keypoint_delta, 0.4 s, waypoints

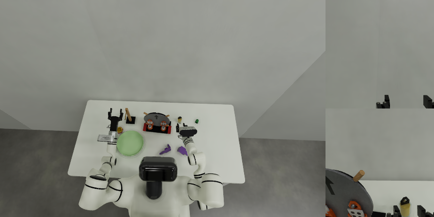R 111 1154 513, -16 53 83, 99 12 12, 34. L -316 1081 586, 8 -33 94, 99 -2 -10, 60. Camera 1330, -1 87 49, 100 1 0

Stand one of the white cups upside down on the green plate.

R345530486567542488558530462
